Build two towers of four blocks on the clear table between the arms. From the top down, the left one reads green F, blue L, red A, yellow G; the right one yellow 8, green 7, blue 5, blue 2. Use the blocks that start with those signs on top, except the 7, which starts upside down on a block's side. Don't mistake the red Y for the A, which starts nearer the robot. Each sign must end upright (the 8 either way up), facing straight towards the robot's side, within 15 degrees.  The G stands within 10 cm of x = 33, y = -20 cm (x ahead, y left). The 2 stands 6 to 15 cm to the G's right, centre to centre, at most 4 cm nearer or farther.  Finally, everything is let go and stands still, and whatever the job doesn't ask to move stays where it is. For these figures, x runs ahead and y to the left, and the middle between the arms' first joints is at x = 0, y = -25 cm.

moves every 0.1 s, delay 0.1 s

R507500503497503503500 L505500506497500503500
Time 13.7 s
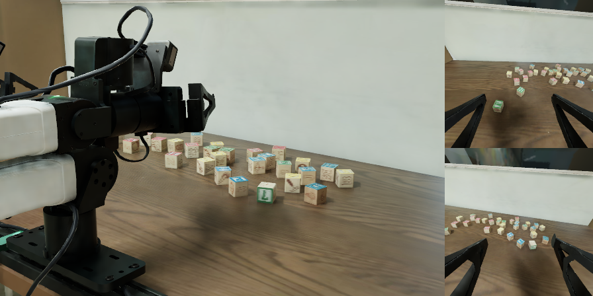C515 R485538456547507588588491454101 L398543524566515574575492434101

R513501506495507505500 L510499513495499505500
R522506517487509511484 L522505528487499513485
R527502526483511515484 L531500540483498516485
R533504536479512519479 L541501552478498520479
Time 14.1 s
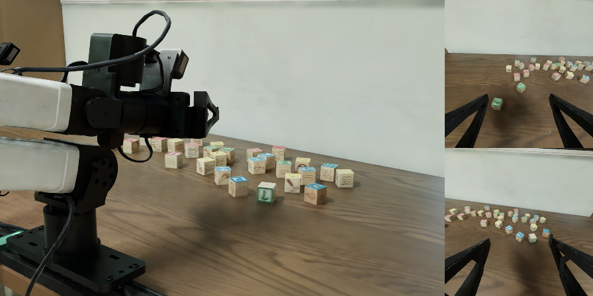C515 R489545461549530582587493451086 L404548531562536569576493435086

R535507541477512520486 L545502559477497521486
R536506540478511520482 L544500560479497520482
R534505539480511519488 L542499558481497518488
R527501530487509514490 L531495546488497513490
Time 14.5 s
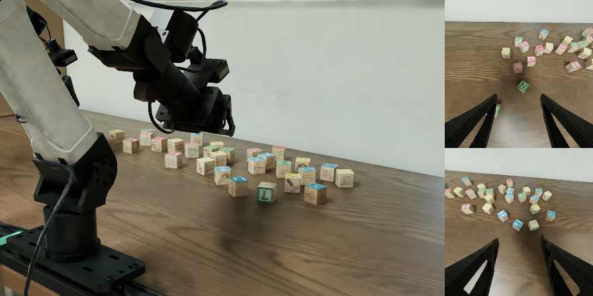C515 R498554472542569560583497445061 L418556547544574551578496438061

R522498523493507510495 L522495535492497509495
R514495512498505505500 L510494521497497504500
R510491508501504502500 L506492515
R507489506503503500500 L502491511502497499500
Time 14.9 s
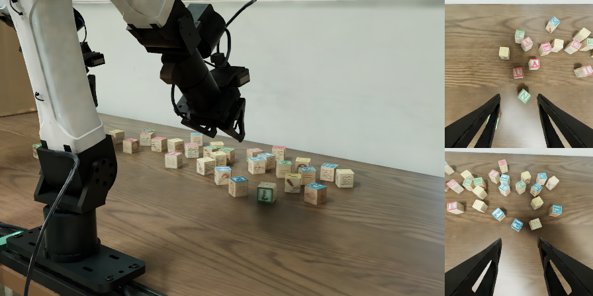C515 R502556477538577551581499442057 L423557553537581545579497439057

R507489505503503500500 L502492510502497499500
R506490505503502500500 L501492510502498500500
R506490505503502500500 L502492510502498499500
R505492504 L501494508
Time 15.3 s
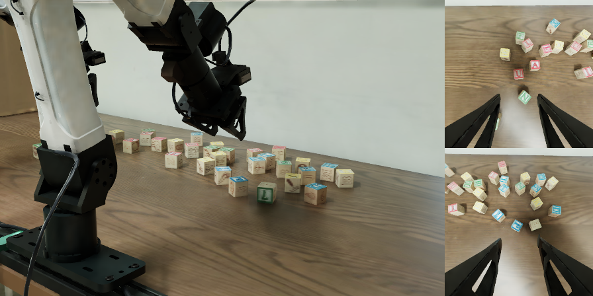C515 R503554478539576552580500440057 L423556555537581546579498439057

R503496502 L500497504
R501499501 L501499503
L501499502
hold
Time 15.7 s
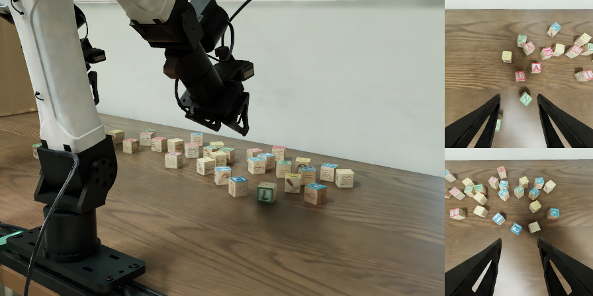C515 R503554478539576552580501440057 L423555556537581546580498440057

hold
hold
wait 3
R503500504499508503500 L505502508498503503500
R505500508498515507500 L510504516495507505500
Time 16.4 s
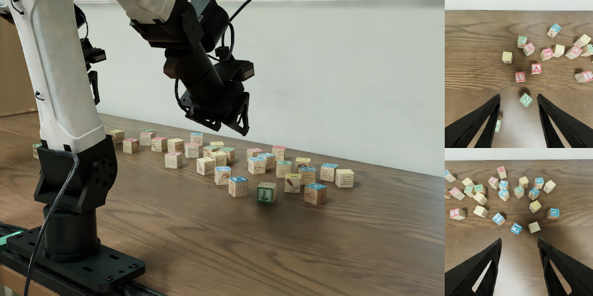C515 R503554478539577551579501439057 L424555557537581547580498440057

R504508519492521515500 L514516535488508511500
R500515528487524520500 L516526548483509516500
R496521537485526525500 L520533557480510517500
R494522540485528528500 L522534558479510516500
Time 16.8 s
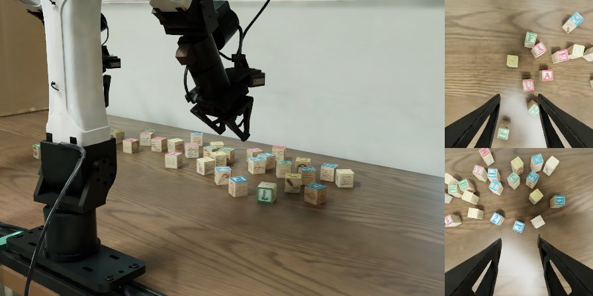C515 R504559485527592527563504423057 L427563572520594528579501439057

R492520542486530530500 L520526544484509511500
R489519544487530532500 L517520531489507506500
R488519542490527530500 L511509512494506502500
R490520540492524527500 L510503505498505499500
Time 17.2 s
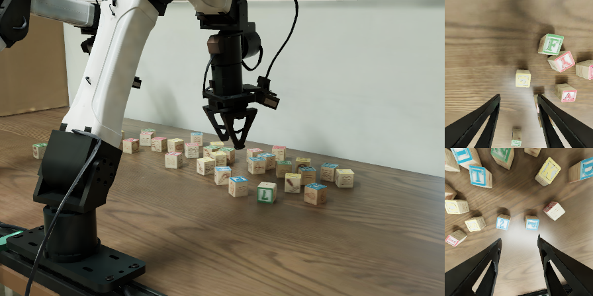C515 R502565498499600501536501407057 L431571586509599513577501436057

R492518528494518521500 L505501497498504499500
R495516519496514515500 L503502494497504499500
R497510509498508508500 L502505493496504500500
R498505505500505504500 L502506493496503500500
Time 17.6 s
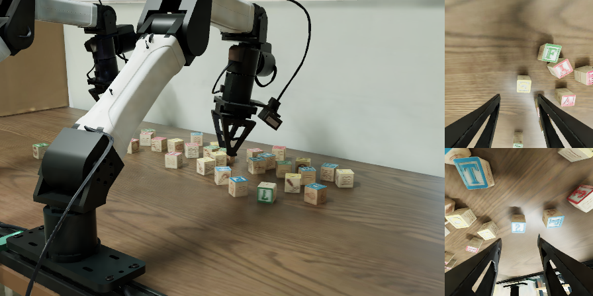C515 R501569505481598495521500402057 L431570586510599513576501435057

R497503501500502502500 L503505495497503499500
R498503499 L502504496
R498503499 L501502497
R499503499 L500502497
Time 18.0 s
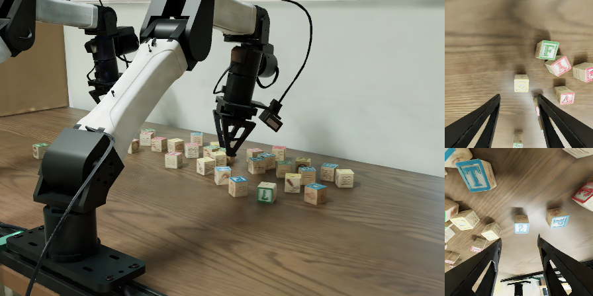C515 R501569506480598497519501402057 L432571585511599511574499433057

R499503498 L500502498
R499503498 L499502498
R499503498 L499502498
R499503498 L499502499
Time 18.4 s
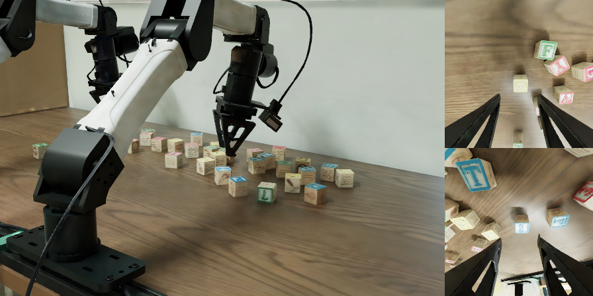C515 R501569506480598497519501402057 L432571585511599510574499433057

R499503498
R499503498
R499503498
R497508499499499503500 L502505499
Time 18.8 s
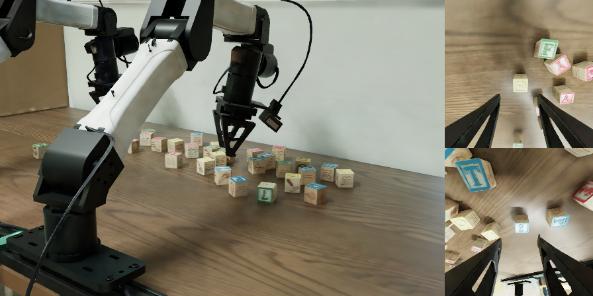C515 R501569505479598496519500402057 L432571585511599510574499433057

R495511500500499506500 L504510498
R495521499499499508495 L504518497
R495527498499499509500 L504523498500501501500
R497529498499498509500 L503524498
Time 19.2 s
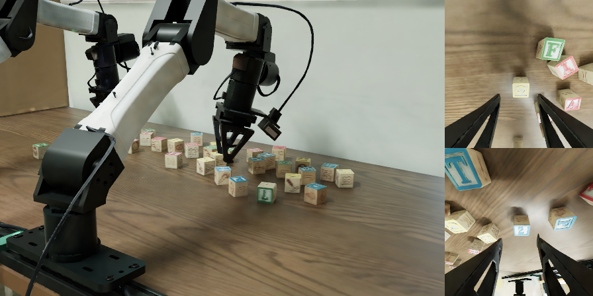C515 R499575504473596494518499402052 L432577585511599510574499433057

R499528499499498507500 L504523499
R501521502500498505500 L502521497
R501513504502498503500 L502518496
R503504507504498501500 L502512497
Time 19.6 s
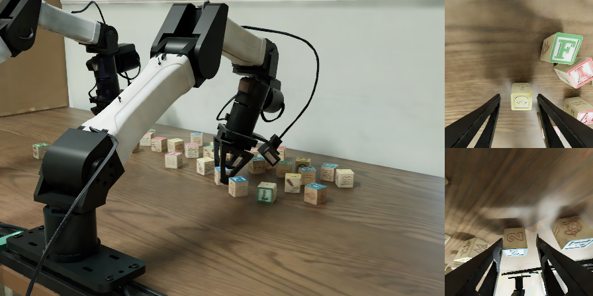C515 R498584502465593489518495402052 L432583585511599510574499433057

R503497508505498499500 L503508497
R503497507504498499500 L503506497
R503497506504498499500 L502506498
R503497506503498499500 L502506498
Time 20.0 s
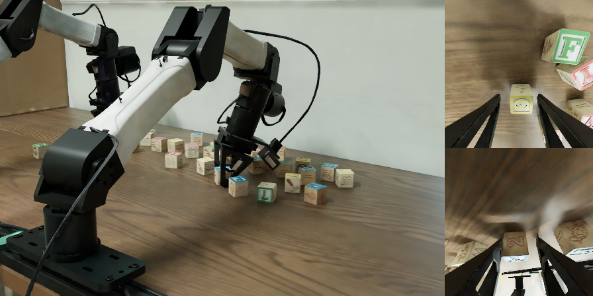C515 R498584502465593490517496402052 L432583585511599510574499433057

R503497505503498499500 L502506498
R503497506503498499500 L502505498
R502498504503498499500 L501503499
R502499503
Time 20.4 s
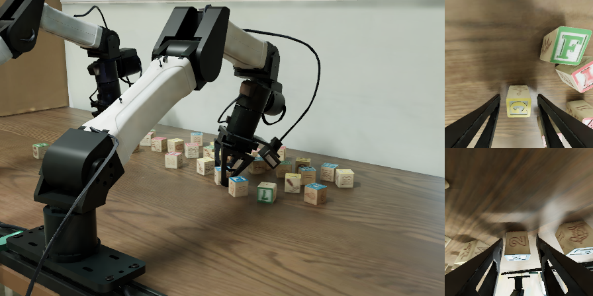C515 R499584503465593492519498402052 L433585584511599509573498432057

L499499501
L499498501
hold
hold
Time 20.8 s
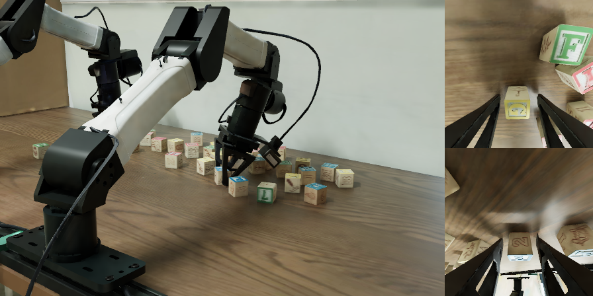C515 R499584504466594492520499402052 L433585584510599509573498432057

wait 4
L500498501
L500498501
R499498500 L500498501
R500498500 L500498501
R500497501 L500498501
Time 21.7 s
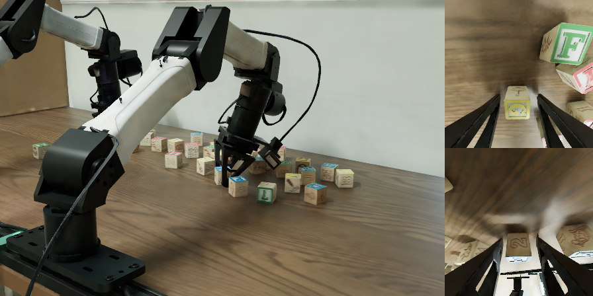C515 R499584503465593491520498402052 L433585584510599509573498432057

R500497501 L500498501
R500497501 L500498501
R500497501500501500467 L500498501501499499463
R500497502500500500467 L500498501501499499463
R501497502500501499485 L500497500501499499483
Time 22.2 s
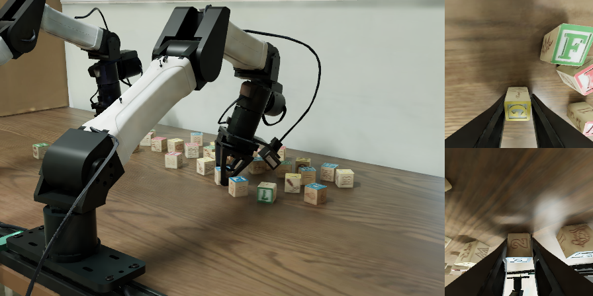C515 R499584503465593492520499402030 L433586584511599510573499432029

R502497503501501499490 L500495500500500499491
R502487504502500497490 L501478502503499497491
R502476506504500495490 L501461505505498495491
R503466504503500491490 L501445504508492493490
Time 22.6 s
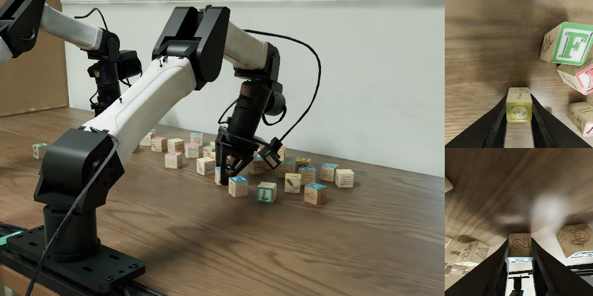C515 R499584504465594492520499402030 L433584584511599511574499432029

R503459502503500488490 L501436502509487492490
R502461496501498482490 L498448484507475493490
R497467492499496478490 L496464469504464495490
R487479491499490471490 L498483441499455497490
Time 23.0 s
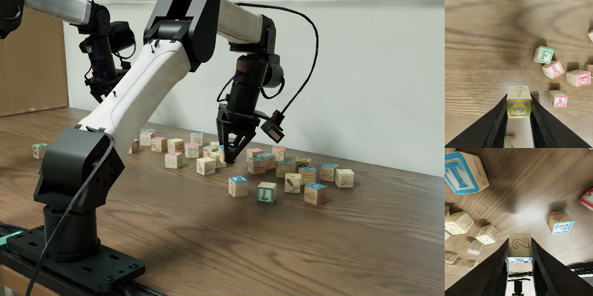C515 R500570504480598498521502402030 L432566581515597521586498448020

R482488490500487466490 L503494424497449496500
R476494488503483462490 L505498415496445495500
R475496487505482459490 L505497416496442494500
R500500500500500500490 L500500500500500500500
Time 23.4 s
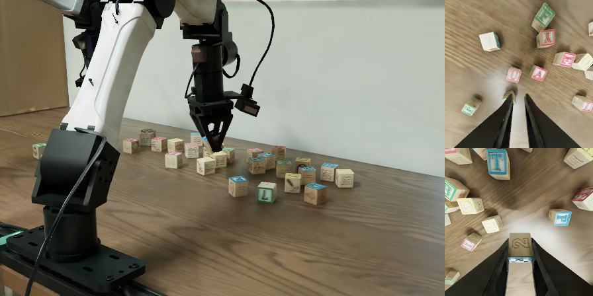C515 R491568505516598510539503408030 L434565552505598520600496492019

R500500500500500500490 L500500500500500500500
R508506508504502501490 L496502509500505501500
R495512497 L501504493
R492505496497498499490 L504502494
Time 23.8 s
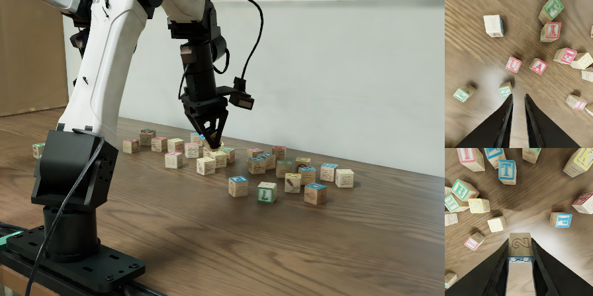C515 R492567506514598511538505407030 L433564553506598521600496492019

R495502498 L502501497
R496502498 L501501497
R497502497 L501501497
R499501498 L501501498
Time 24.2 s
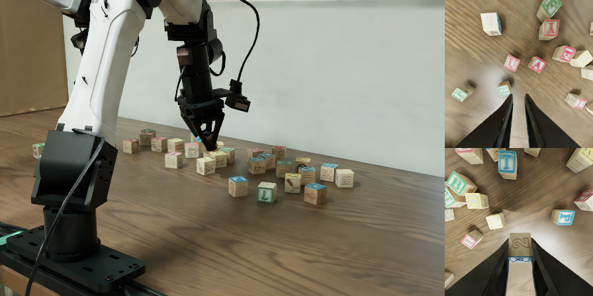C515 R491568505514598510539504408030 L434565553506598521600496492019

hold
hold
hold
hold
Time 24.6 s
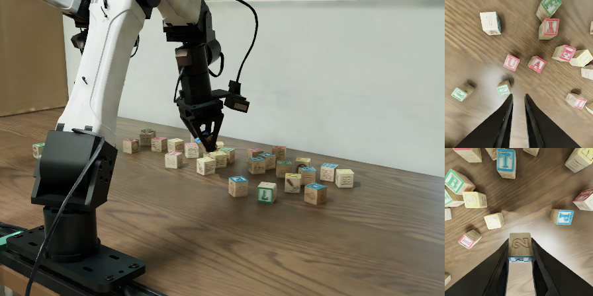C515 R491568505515598510539503408030 L434565552506598521600496492019

hold
R488498492507490480490 L500502503500517501500
R475496484513481459490 L499503506500534502500
R466495477513477454490 L496505519501550502511
R474497478511479456490 L492505533503558500511
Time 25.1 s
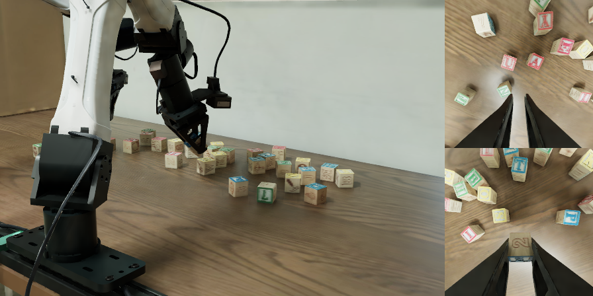C515 R480568505539586534556508417030 L434565552509598518595497469024

R485511476509482461490 L487506545505563500514
R486522473506483463490 L488508549506568500509
R481521476509484468490 L491509551506570500512
R480516480513485473490 L490508551506570500509
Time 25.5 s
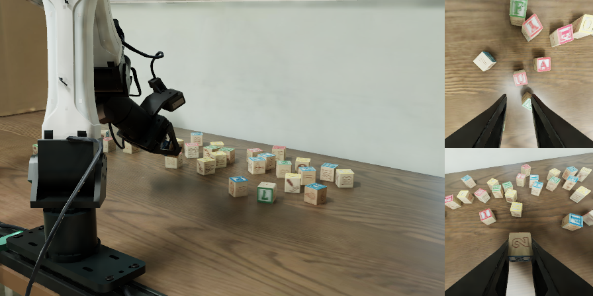C515 R472569501555554563573505432030 L427567566518598512563498422042

R487516484509490480490 L488508549504562499512
R492524483501494484490 L488509548503554499508
R498520489496497489490 L492509537502540498506
R501517493493499493490 L495510527502529498500
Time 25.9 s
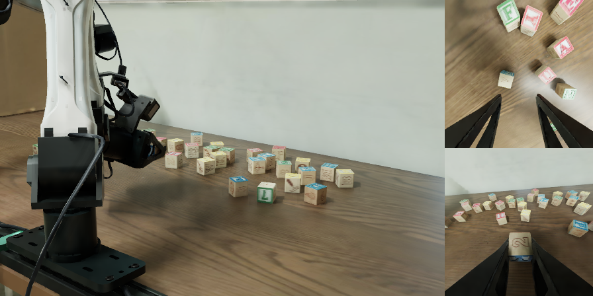C515 R467570498555533577580505440030 L420570579519598501517497401055

R502514496493500496490 L499507516501519498500
R501512498495500497490 L501504511501512497500
R501512498495500498490 L501503509501507497500
R501513498495500498490 L500503508501504497500
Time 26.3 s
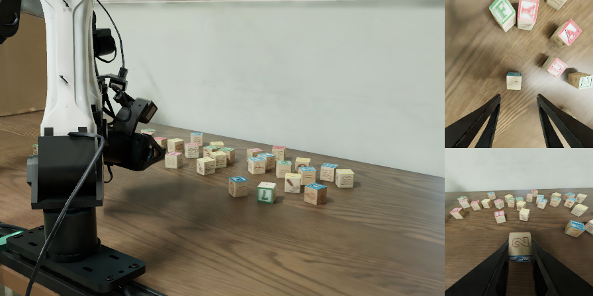C515 R468571497556534576580502440030 L420570581519598498503498400056

R500510499496500499490 L500504507501502498500
R500506500 L500504507
R500502501 L500504506
L500503504
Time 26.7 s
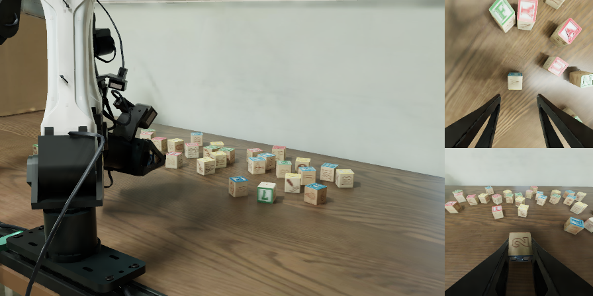C515 R468573496556536574580499440030 L419571582520598498501498400056

L500501502
R500499502
R500499502 L501499501
R500498502
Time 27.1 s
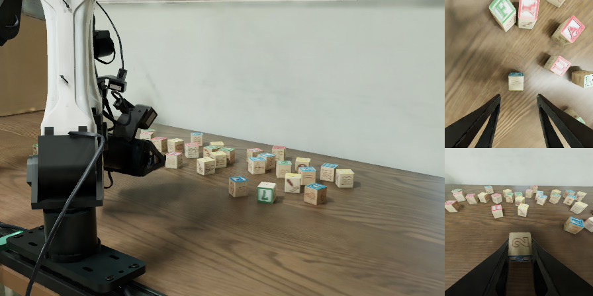C515 R468573496556536574580498440030 L419572582520598497501497400056

R500499502
hold
hold
hold
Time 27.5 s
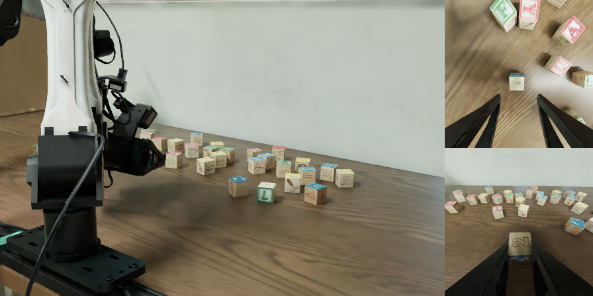C515 R468573497556536574580499440030 L419572583521598498501498400056

hold
R501502503 L503504500500501500500
R501505505 L506509500
R502511510 L508519501499502500500
R501515513502500500490 L509528500498502501500
R501518511 L507533498498502501500
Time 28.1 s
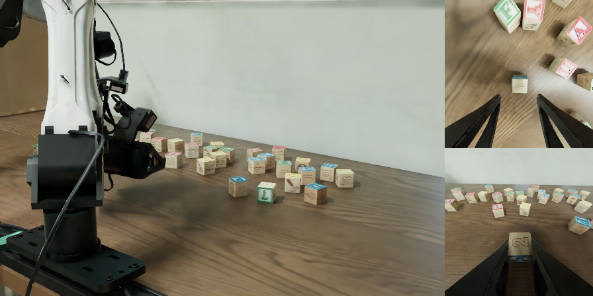C515 R467577500556535575580499440030 L421576585521598499501499400056

R503520505 L505531497
R503515502 L503525492497502501500
R503511501 L501524488495502502500
R503505501 L500520488495502502500
